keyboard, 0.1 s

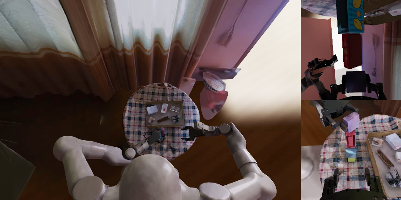R 238 1169 294, -86 51 4, 5 1 100, 54. L 95 1149 301, 77 26 59, -61 0 79, 39. Camera 1353, 2 91 42, 100 -2 0

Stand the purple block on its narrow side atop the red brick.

R> f1 s1 L> f1 s1 x14
